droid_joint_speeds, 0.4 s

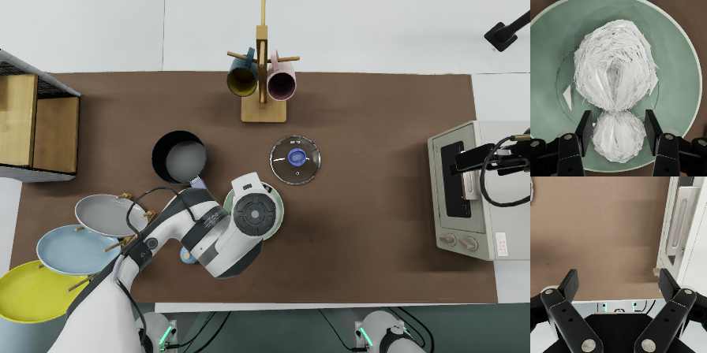R joints 1 -1 -3 -94 -1 86 2, 519 -413 322, -13 -2 -99, -2 -100 2, 88. L joints -37 13 -10 -115 5 129 -112, 442 19 54, 0 1 -100, 91 -41 -1, 54. Camera 458 -4 749, 12 0 -99, -1 -100 0

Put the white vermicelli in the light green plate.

[0.00, 0.00, 0.00, 0.00, 0.00, 0.00, 0.00, 0.00, 0.00, -0.31, 0.01, 0.13, -0.07, -0.44, 0.06, 0.00]
